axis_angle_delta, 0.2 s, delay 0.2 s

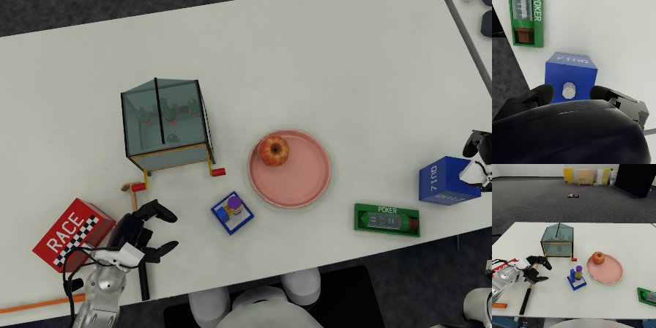R 281 -464 154, 2 2 -100, 98 -22 1, 44, tips -21 56 132, -22 107 126, -47 35 52. L 269 143 115, -6 -86 -51, 100 -7 1, 36, tips 21 62 133, 18 101 131, 49 36 55. Camera 181 6 755, 30 -5 -95, -18 -98 0

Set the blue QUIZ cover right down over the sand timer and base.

right position: -0.8 -1.1 0.0; rotation: -0.49 0.01 -0.87 2.1; gripper: 5.0; thumb: 0.0 0.0 0.0; index: 0.0 -0.1 0.0
left position: 0.0 0.0 0.0; gripper: 4.2; index: 0.0 -0.1 0.0; middle: 0.0 0.0 0.0
